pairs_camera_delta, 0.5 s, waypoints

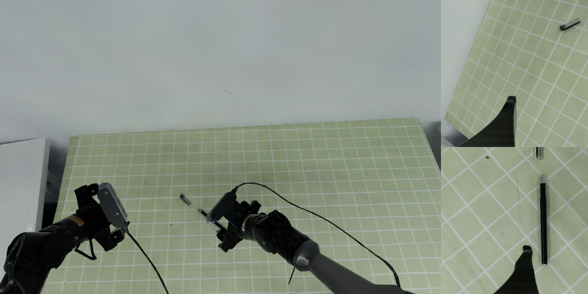R 23 201 797, -35 17 92, 62 -69 37, 64. L -246 141 698, 21 -12 97, 45 89 1, 85. Camera 895, -2 -48 -88

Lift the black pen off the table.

R: position x=-18 y=+30 z=+78 rotation rx=-0.1 ry=-0.1 rz=+0.0 grip=-31 | L: position x=+27 y=-27 z=+37 rotation rx=-5.3 ry=+1.2 rz=+15.6 grip=-1
